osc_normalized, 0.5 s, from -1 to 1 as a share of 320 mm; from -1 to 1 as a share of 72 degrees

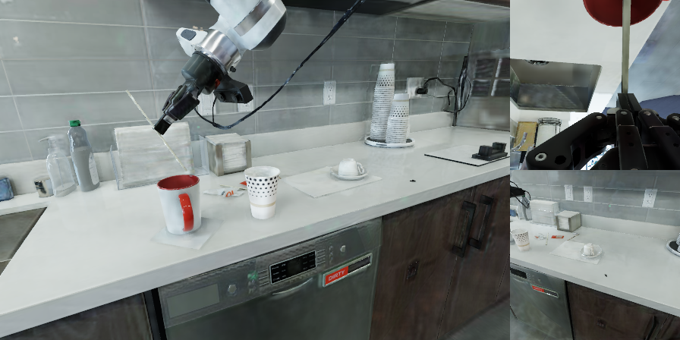R 602 366 236, -11 69 -71, -99 -15 1, 4. Camera 41 398 310, 88 -36 -31, -39 -92 -4

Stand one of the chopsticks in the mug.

[-0.005, 0.006, -0.169, 0.000, 0.000, 0.000, 1.00]
